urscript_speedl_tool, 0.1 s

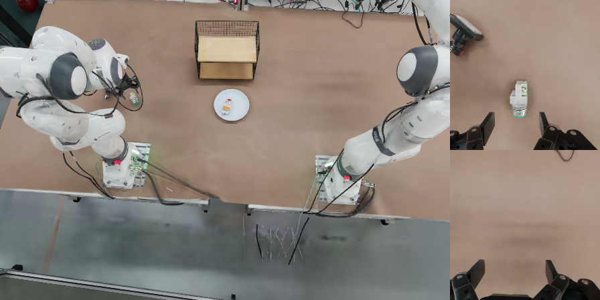R 580 799 853, 4 100 -6, 100 -4 -1, 83. L -471 1130 652, 1 100 -3, 85 1 52, 62. Camera 1209, 0 95 30, 100 0 0

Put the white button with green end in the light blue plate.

speedl(in_tool([0.000, 0.000, 0.000, 0.00, 0.00, 0.00]), a=5) # right
rq_move(0) # right
speedl(in_tool([-0.001, -0.002, 0.007, 0.00, 0.00, 0.00]), a=5) # left
rq_move(65) # left
